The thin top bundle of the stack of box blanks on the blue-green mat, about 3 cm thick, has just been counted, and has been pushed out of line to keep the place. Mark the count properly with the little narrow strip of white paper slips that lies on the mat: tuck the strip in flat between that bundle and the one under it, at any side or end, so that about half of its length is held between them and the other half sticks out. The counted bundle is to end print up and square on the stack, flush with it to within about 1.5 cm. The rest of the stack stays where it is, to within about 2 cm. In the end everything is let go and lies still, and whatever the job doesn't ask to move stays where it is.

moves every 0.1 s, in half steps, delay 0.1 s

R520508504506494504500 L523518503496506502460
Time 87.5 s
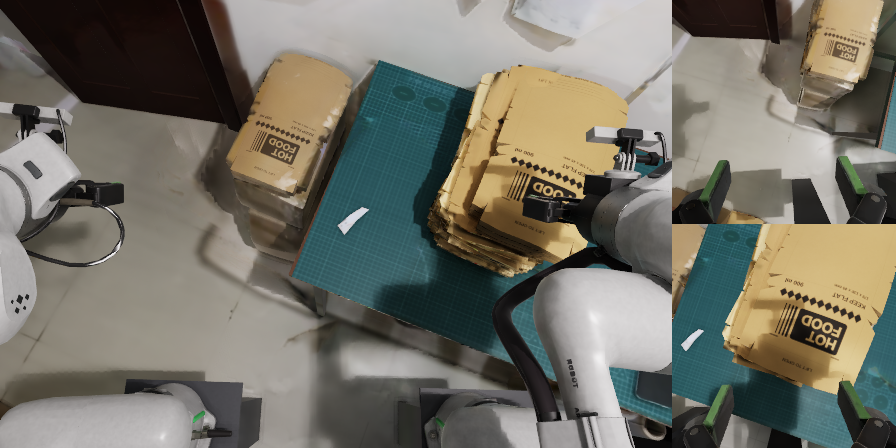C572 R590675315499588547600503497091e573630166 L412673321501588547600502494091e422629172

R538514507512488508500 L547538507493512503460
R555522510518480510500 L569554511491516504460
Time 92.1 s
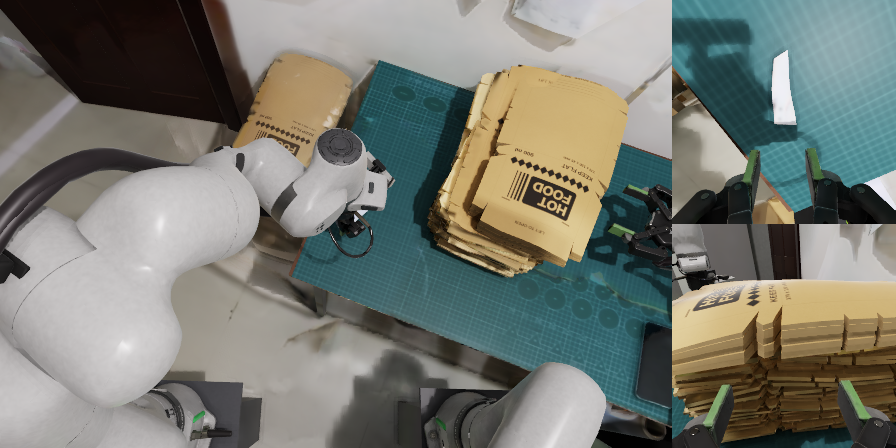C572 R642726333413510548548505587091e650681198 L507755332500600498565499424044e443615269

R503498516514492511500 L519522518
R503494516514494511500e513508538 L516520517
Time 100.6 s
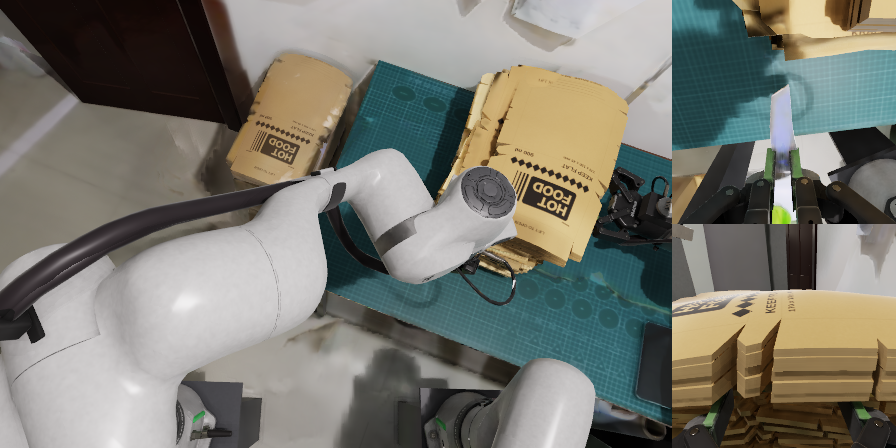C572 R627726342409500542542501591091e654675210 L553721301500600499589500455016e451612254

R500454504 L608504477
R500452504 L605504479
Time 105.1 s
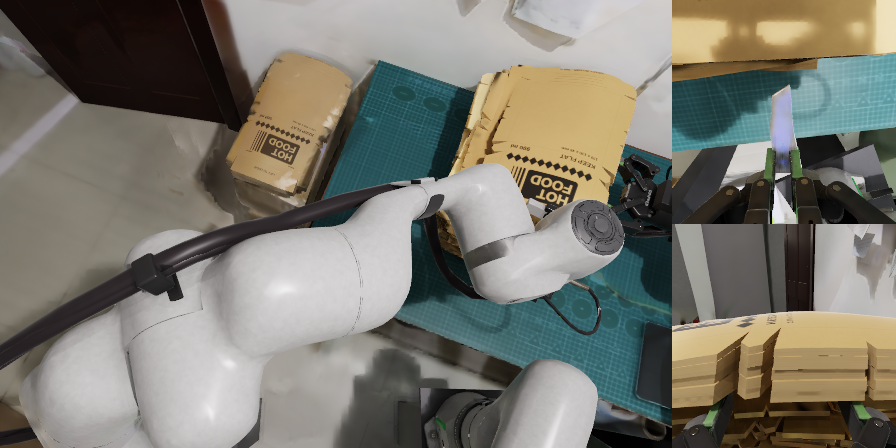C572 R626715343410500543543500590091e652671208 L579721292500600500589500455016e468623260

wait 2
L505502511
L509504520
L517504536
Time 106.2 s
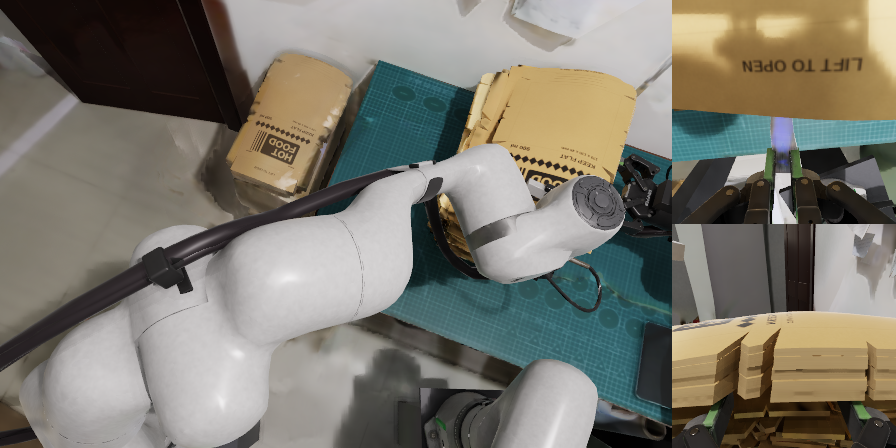C572 R626715343410500543543500590091e652671208 L581719302500600502590501457016e470626263

L543528537496504500490
R499516498 L534526522
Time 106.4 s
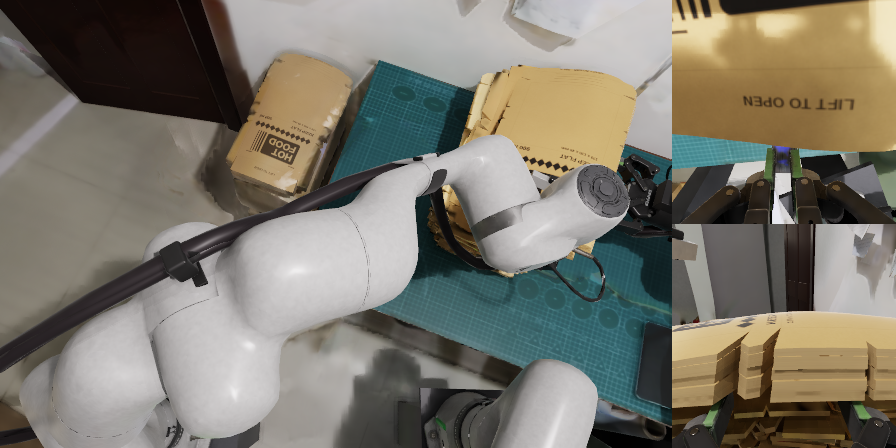C572 R626715343410500543543500590091e652671208 L583720305500600501590500457016e472629265

R501530497 L526522514
R503544497 L522516510
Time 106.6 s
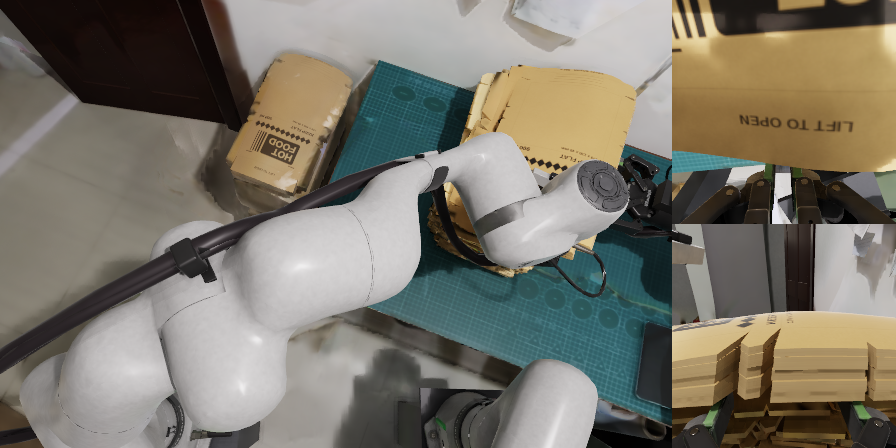C572 R626716343409500542542501591091e652671208 L584721305500600501590500457016e473630265

R505546498 L520512511
R509536500 L520512511
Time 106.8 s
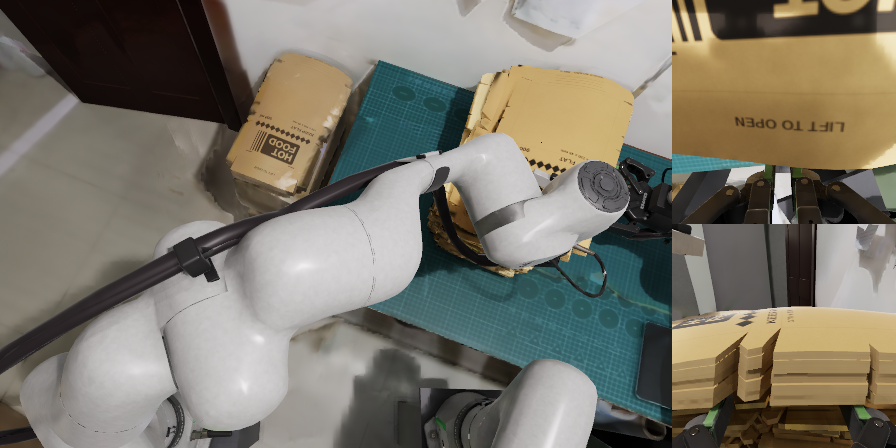C572 R626720342409501542542501591091e653671209 L584721305500600501590500457016e473630265

R510528502 L518512511
R510522502 L520512511
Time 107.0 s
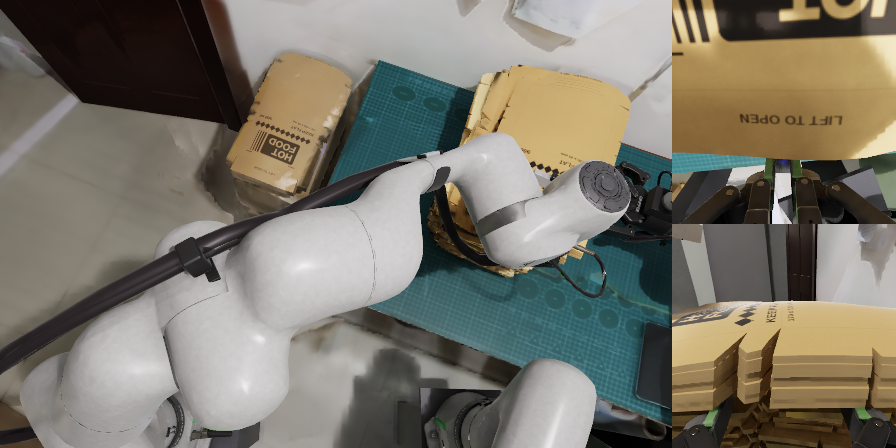C572 R626723342409502542542501591091e653672209 L584722305499600501590501456016e473631266

R510518502503502503500 L520506511
R511514504504502505500 L517502508
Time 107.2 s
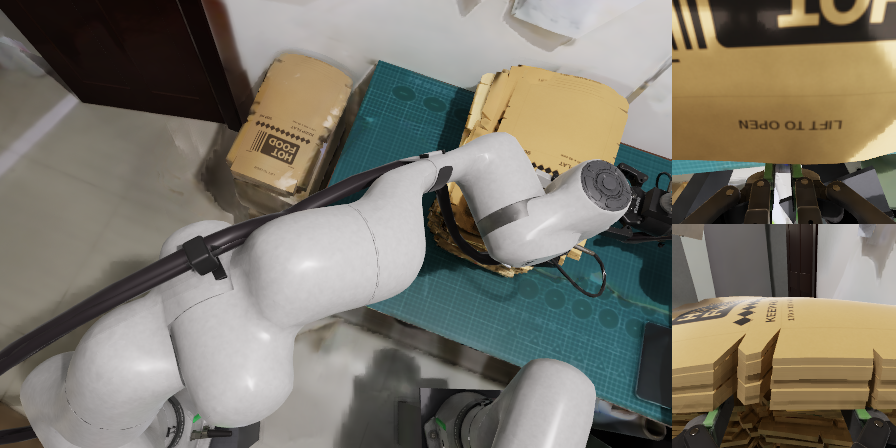C572 R626724342409503542542501591091e653672210 L585723306498600500589501455016e474632266

R508514503504502505500 L514500507
R508518503506502504500 L514500507
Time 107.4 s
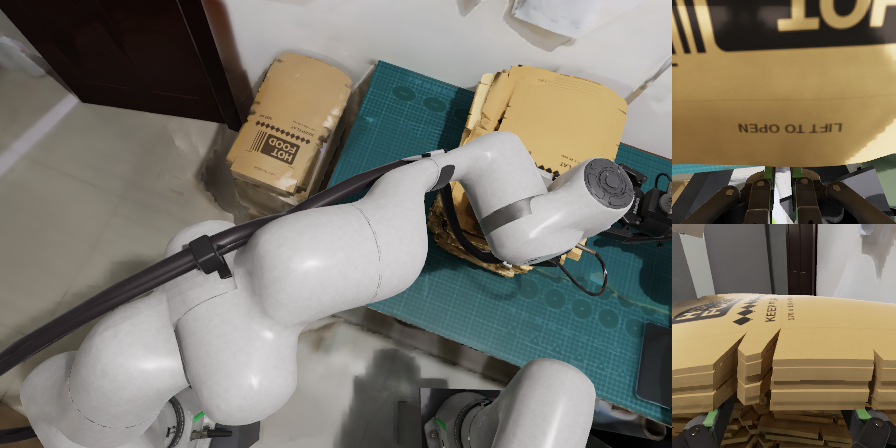C572 R626725342409503542542501591091e653672210 L585723306498600500589502455016e475633267

R508522503506502504500 L514500507
R508518503506502504500 L512500508
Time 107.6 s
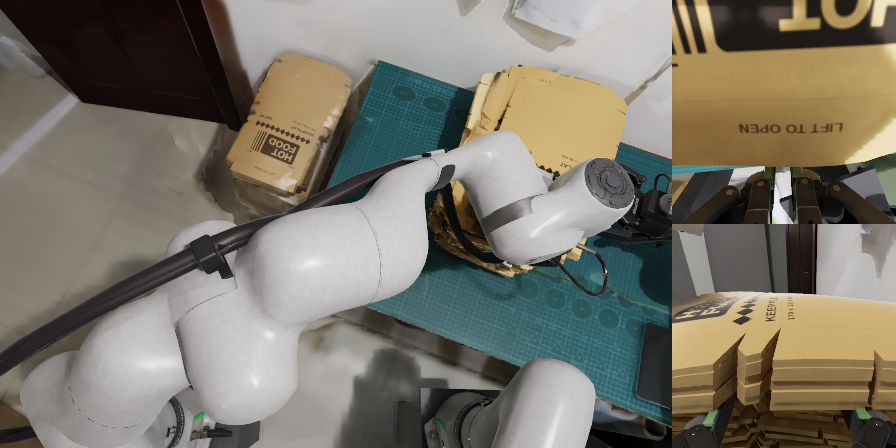C572 R626725342409502542542501591091e653672210 L585723306498600499589502455016e475633267

R508518503506502504500 L512500508
R510518502505502502500 L512500508
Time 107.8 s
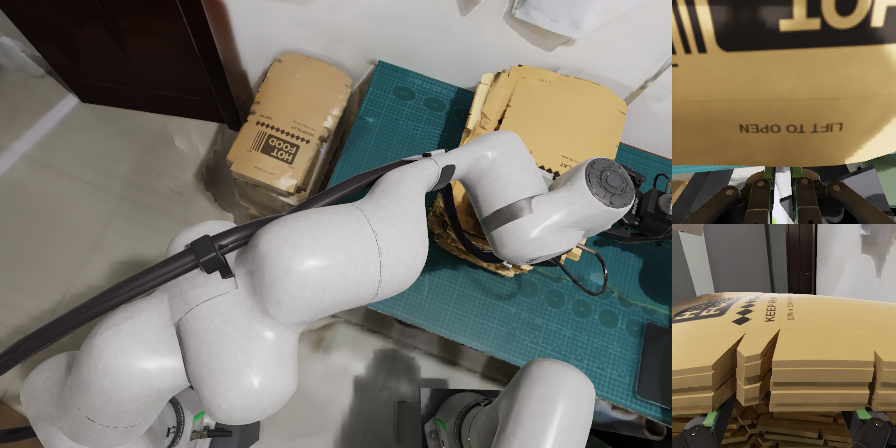C572 R626725342409502542542501591091e653673210 L585723306498600499589502455016e475633267

R510518502 L512500508
R509518500 L512500508
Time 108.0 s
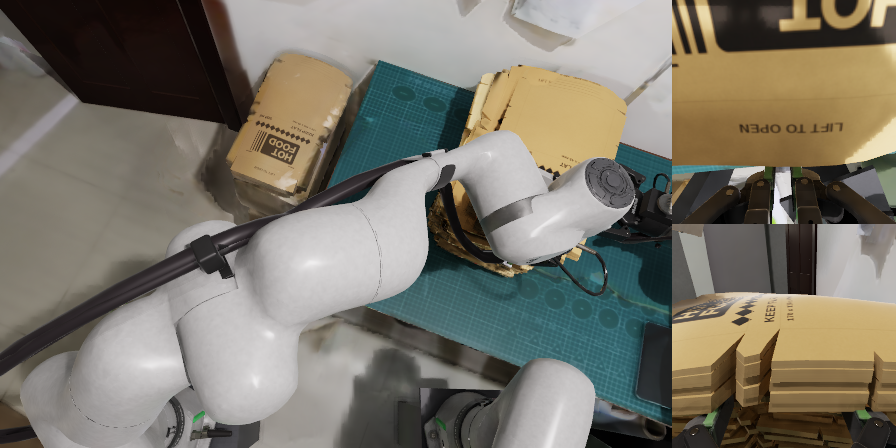C572 R626725342409502542542501591091e653673210 L585723306498600499589502455016e475633267

R509518500 L512500508
R509516500 L512500508
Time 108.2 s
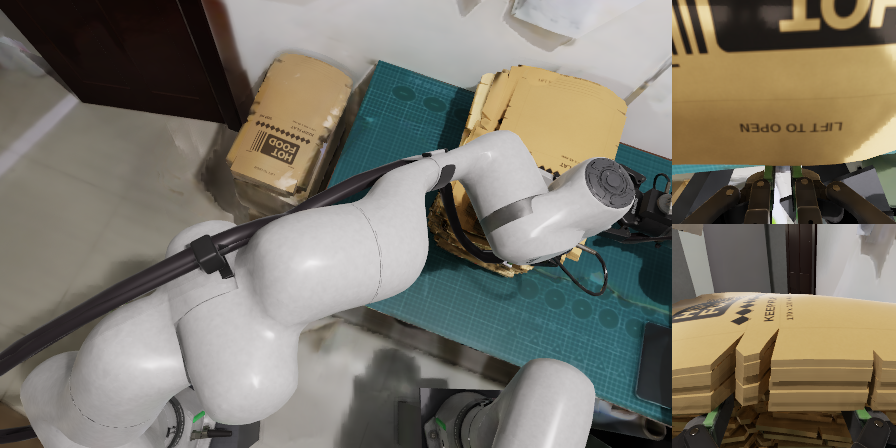C572 R626726342409502542542501591091e653674210 L585723306498600499589502455016e475633267

R506512499 L512500508
R503508501 L512500508
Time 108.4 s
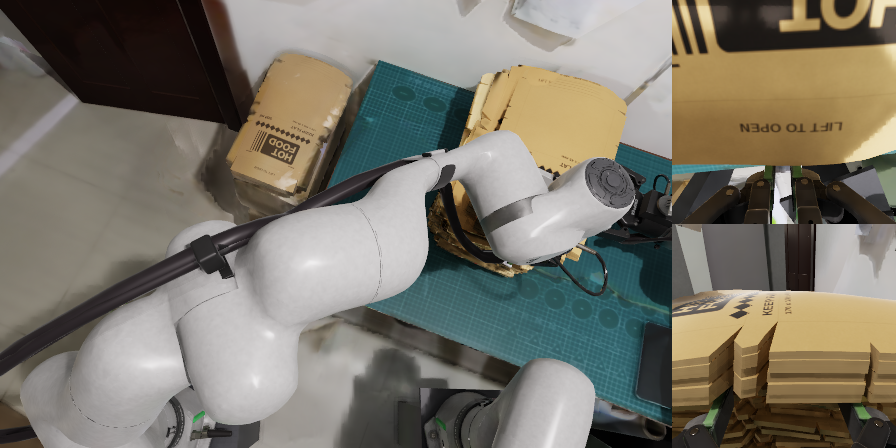C572 R627727342410501543543500590091e654675210 L585723306498600499589502455016e475633267

L512500508
L512500508
